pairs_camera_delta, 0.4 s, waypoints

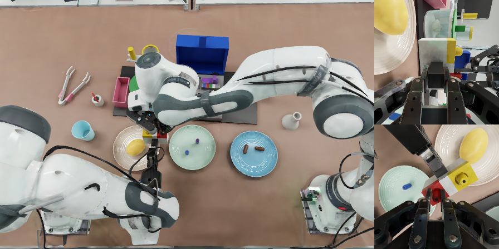R -100 24 936, 1 56 83, -80 -49 34, 15. L -127 85 946, 1 -80 59, 0 -59 -80, 22. Camera 1034, -1 -34 -94

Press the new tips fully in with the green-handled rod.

R: position x=+15 y=-31 z=-34 rotation rx=+1.2 ry=-0.2 rz=+0.0 grip=+37 | L: position x=+3 y=-3 z=-6 rotation rx=+1.1 ry=+0.4 rz=+0.2 grip=-22
